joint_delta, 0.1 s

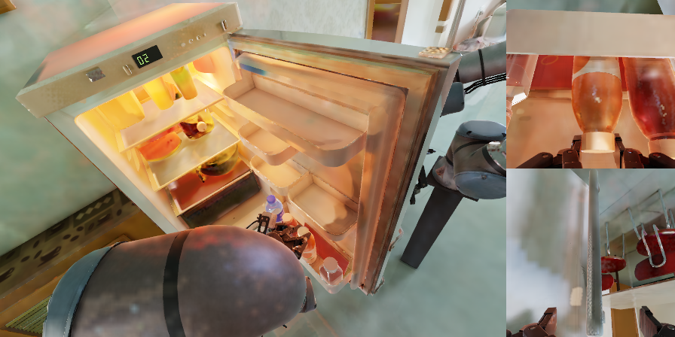R joints 107 -118 140 -94 -32 -110, 97 -43 240, -41 76 -50, -88 -47 0, 88. L joints 48 -70 147 -209 -136 39, 283 119 125, -13 -85 -51, 99 -15 -1, 36. Camera 12 381 808, 62 -39 -68, -69 -67 -25

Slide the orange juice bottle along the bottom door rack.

R500500500500500500499 L492481515500497498464
